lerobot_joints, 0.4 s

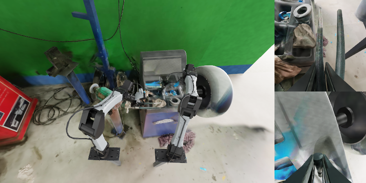R joints -15 135 131 -55 11 -7, 550 -416 953, 45 -32 -83, -26 -94 22, 15. L joints -23 97 75 -40 46 53, 314 -34 979, 2 -79 -62, -100 -4 2, 17. Camera -120 -1 1676, 62 1 -79, 3 -100 0
{"right_j1.pos": -15.3, "right_j2.pos": 134.7, "right_j3.pos": 131.3, "right_j4.pos": -54.7, "right_j5.pos": 11.0, "right_j6.pos": -6.6, "right_grip.pos": 16, "left_j1.pos": -22.9, "left_j2.pos": 97.4, "left_j3.pos": 75.0, "left_j4.pos": -40.1, "left_j5.pos": 46.0, "left_j6.pos": 52.7, "left_grip.pos": 17}

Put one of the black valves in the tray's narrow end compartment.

{"right_j1.pos": -17.4, "right_j2.pos": 137.7, "right_j3.pos": 124.7, "right_j4.pos": -47.6, "right_j5.pos": 8.5, "right_j6.pos": -15.7, "right_grip.pos": 0, "left_j1.pos": -22.9, "left_j2.pos": 97.4, "left_j3.pos": 75.0, "left_j4.pos": -40.1, "left_j5.pos": 46.0, "left_j6.pos": 52.7, "left_grip.pos": 1}
